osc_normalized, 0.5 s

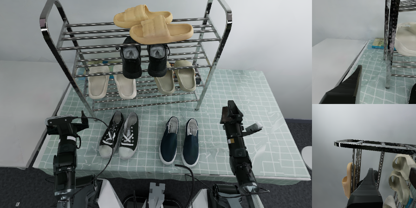R 286 -283 349, 97 10 22, 22 -5 -97, 60. L 228 371 299, 90 36 -25, 33 -93 -13, 95. Camera -113 10 907, 57 1 -82, 5 -100 3

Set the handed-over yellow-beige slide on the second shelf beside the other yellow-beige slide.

[-0.235, -0.098, 0.177, -0.001, -0.119, -0.124, -0.27, 0.000, 0.000, 0.000, 0.000, 0.000, 0.000, -1.00]
